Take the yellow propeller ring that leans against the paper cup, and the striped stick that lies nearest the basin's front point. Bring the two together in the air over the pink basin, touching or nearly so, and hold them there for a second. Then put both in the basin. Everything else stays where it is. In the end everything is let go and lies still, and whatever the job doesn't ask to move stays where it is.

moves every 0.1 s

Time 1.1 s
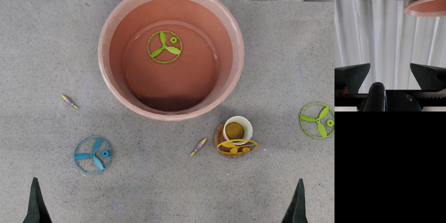C577 R563621252498507600400502498086 L438626253503515599400503503086

R500503504497503502494 L506499505498502501494
R500507507494506505494 L511497511497505502494
R500512512488514511490 L527503516495510504490
R499512516484520515493 L541505519496514505493
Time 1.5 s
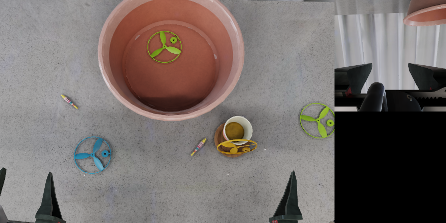C577 R561628255505522597400495506076 L445633256512527595401500512076

R498516519480527520490 L551514518494517506490
R497520519477531523493 L551517518494517506493
R495525517475533524490 L553520518494518506489
R494529514473534525493 L554522518493519505492
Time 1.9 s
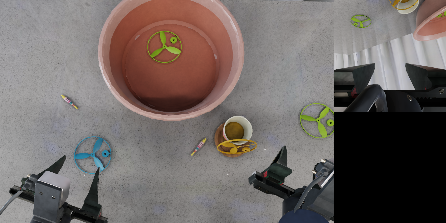C577 R558635263527556579413479544064 L464647261529545584407495535064

R492531511471534525490 L556526517493520505489
R490532509470533525493 L556530516492520505493
R489533508469532525490 L555533514491520506490
R488532507469532524493 L555535513490520506493
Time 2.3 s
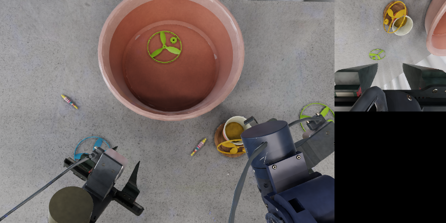C577 R553645268529585544441480578053 L481659265543558570417495555053

R486530507469532524489 L553539510491518505490
R485529506469531523493 L551542508491516505493
R487525505471528521490 L545539508494511503490
R488522503472525519493 L540535508497507501493
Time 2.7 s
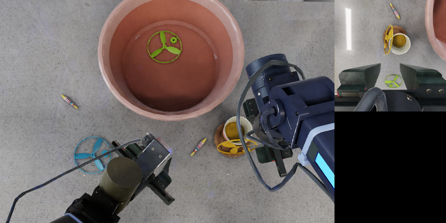C577 R546656275506600499482503598039 L500677268551569551430498572039

R490516502478519514500 L531529506499503500500
R491513500482514511500 L525522507
R495507498489508506500 L516514508
R499505497493504502500 L510509506
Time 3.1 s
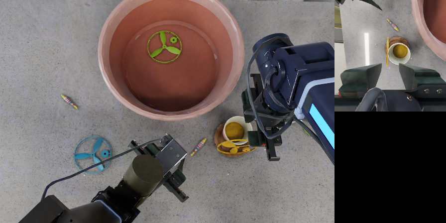C577 R543660277492598483495517598037 L507686268552570549432499574037

R501502496496502499500 L506502505
R501503496496501499500 L505499504
R502502495496501499500 L504499504
R502502495497501499500 L504499504
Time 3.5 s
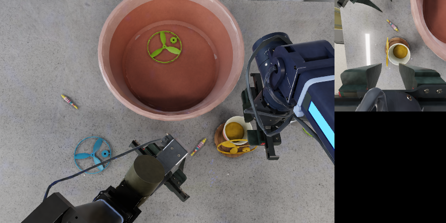C577 R543660277491598481497518598037 L508687268552570550432498573037

R502502495497501499500 L504499504
R502502496497500499500 L502499503
R502501496 L501500501
R501501498
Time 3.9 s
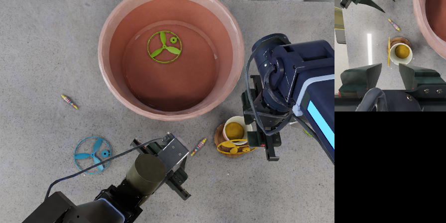C577 R543661276491597479497521598037 L508687269552569550432498573037

hold
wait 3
R499508496500501500495 L509501502
R497515493500501500495 L517502504500501499500
R496522492501501501492 L524506505500502499494
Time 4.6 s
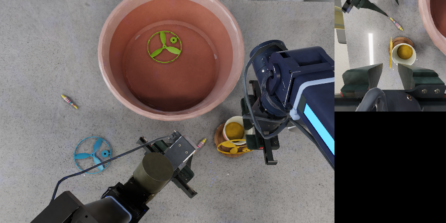C577 R543665274492597478497522598031 L513687271553568550432498574036

R494524494502502501494 L525511506500502499494
R495518497502502501494 L522515507500501500494
R495512499 L518516507500501500500
R497507500 L510513506
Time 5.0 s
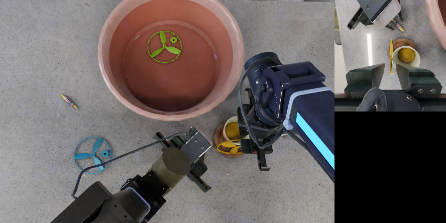C577 R542670273492598480499520598025 L521692274555567550434498575030

R497504500 L504510503
R497501500500500501476 L501506501499500500471
R497500499500500501476 L500503500499500500471
R497500499500500501489 L499502499499500500484
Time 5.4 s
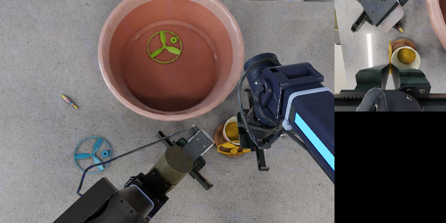C577 R542671273492598480498520598003 L522693275555567550434498575008

R498500499 L498503499499500501493
R498500500 L499503499499500501493
L499503498499500501493
L499503498
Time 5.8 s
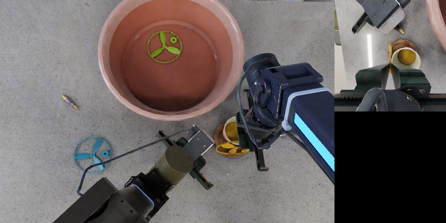C577 R542671273491597480498520598004 L522693275555567550434498575008

L498502498
L499502498
L499502498
L499502498
L499502498
L499502498
L499502499
L499502499
L499502499
L499502499
L499501499
L499501499
L499502499
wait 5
R500487498500501502498 L497489498
R500473496501502503498 L496477497
R495449501503505507498 L493453502
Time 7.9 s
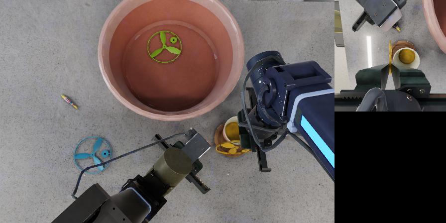C577 R541664272488597481499519598004 L519691271552572547434499575008

R490434506505508511498 L495430511504501496493
R477437523507511515498 L490420522506503494493
R467448537507512518498 L483425523505505494493
R458468549507512519498 L472437531505507495493
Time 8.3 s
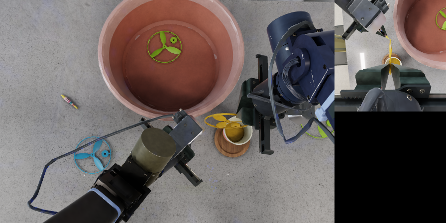C577 R532642284468595495510509599004 L512667277555569546436501576008

R453480554506512519498 L467443536505509494493
R452492558507512518498 L464456547506510494493
R453498560508513518498 L465464553507511493493
R460505553507511516498 L475477557508511494493
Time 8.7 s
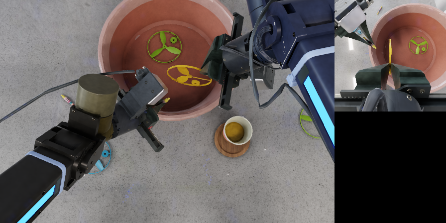C577 R515640305449585509523503597004 L497656294563566541443504582008

R466509546506510515498 L484487558507511494493
R478510529504506510498 L502489550507511495493
R487508518503503506498 L512488543508510495493
R494503508502501503497 L516486528508508496493
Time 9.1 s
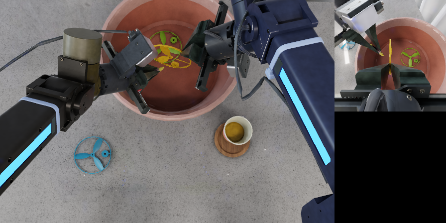C577 R508644314441579516530503595004 L495657309569563535451505587008

R497501505 L513487519507505496493
R498500502 L508487512506503497493
R498500501 L506486510506502497493
L505486509506501497493
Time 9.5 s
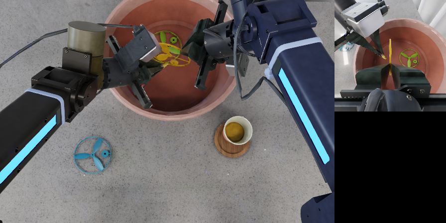C577 R507644315441579517530502595004 L497657311571562533454506589008

L504486510507501497493
L504486509507501498493
L504486510507501498493
L503488508506501498493
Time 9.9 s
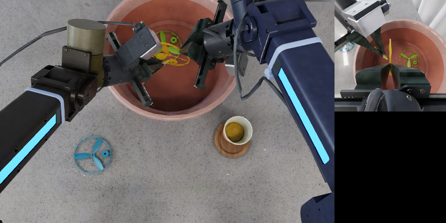C577 R507644315440578517530502595004 L498655313572560535454503589008

L503492504504501498493
L501496502
L500498501
hold
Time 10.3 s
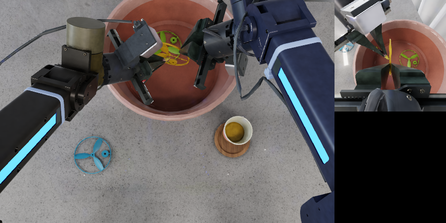C577 R507644315440578517530502595004 L498654314573559535455502589008

hold
hold
hold
hold
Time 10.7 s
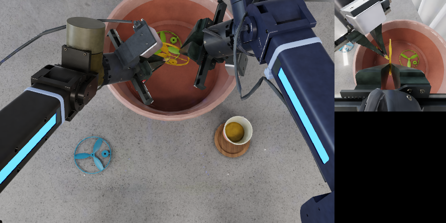C577 R507644315440578517530502595004 L499654314573559535455502589008

hold
hold
hold
hold
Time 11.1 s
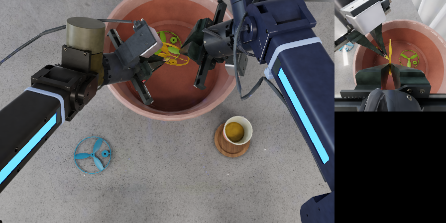C577 R507644315440578517530502595004 L499654314573559535455502589008

hold
hold
hold
R504506504502501494498 L498509501499500503493
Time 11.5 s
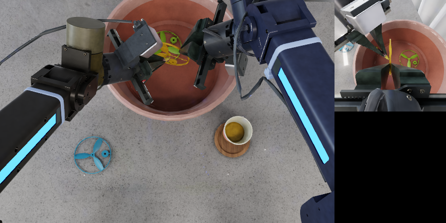C577 R507644315440578517530502595004 L499654314573559535455502589008

R509512509504501488498 L495519501498500505493
R515524511507502478498 L495536507495500509493
R519531511511502471498 L496551510492500513493
R519535510513502467498 L497557510491501515493
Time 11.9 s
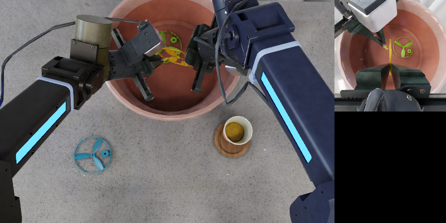C577 R511655317464590524530487595004 L497665318567567533456501590008

R518535511513502466498 L499556509491501515493
R517532513514503466498 L500554507491501515493
R516533512514503466498 L499552506491501515493
R513527510511502473498 L499546502492501512493
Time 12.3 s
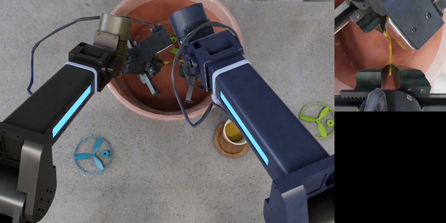C577 R515669319502593538520463591004 L498682323556579526457501590008

R511520510509502480498 L498540499494501509493
R510511509506502489498 L498529497496501506493
R507505507504501494498 L499520496497500503493
R505501505502500497540 L500512496497500502517
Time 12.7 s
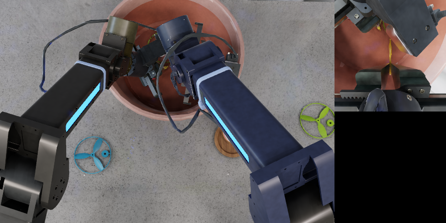C577 R517674321513589543516455588008 L497690323552583523458501591009

R504501503501500498540 L500509496498500501517
R504499503501500498540 L500508495498500501513
R504497503501500498523 L500508495
R504497503501500498510 L500508495
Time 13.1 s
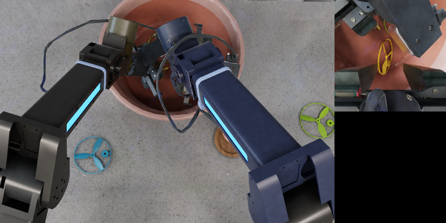C577 R517675321513589543516456588055 L497690324552582523458501591023

R504497503 L499508495
R503498503 L499507495
R502498502 L499505496
R502499501 L500503498
